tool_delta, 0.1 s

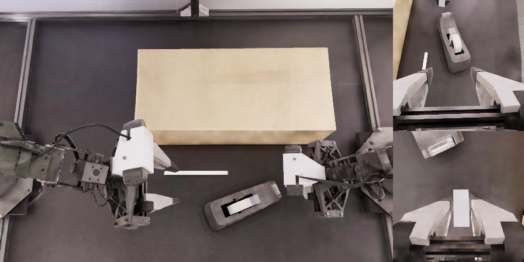R 235 767 110, -26 97 -1, 1 1 100, 17. L -44 606 83, 74 67 -5, 8 -16 -98, 50. Camera 815, -1 96 28, 100 1 0

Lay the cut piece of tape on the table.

R491500516500500499495 L510504529509493498499
